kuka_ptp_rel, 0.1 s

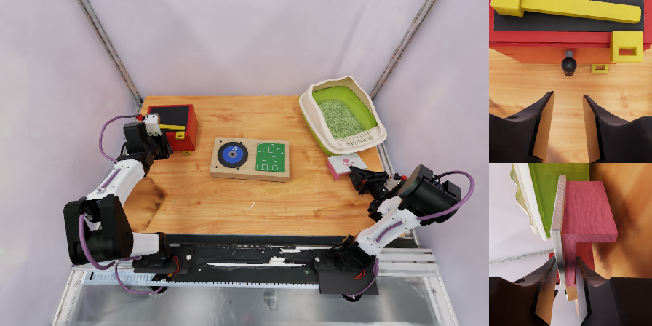R joints -44 109 18 69 -56 72, 317 -388 59, 95 24 -22, -22 -3 -97, 19. L joints 9 78 46 -5 5 4, 375 348 120, 79 3 -62, 4 -100 1, 35. Camera -115 11 854, 50 2 -86, 2 -100 -2

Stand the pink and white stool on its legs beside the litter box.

R: PTP_REL {A1 0.05, A2 0.03, A3 -0.01, A4 0.11, A5 0.07, A6 0.04}
R: GRIP(0.0)
L: GRIP(35.6)
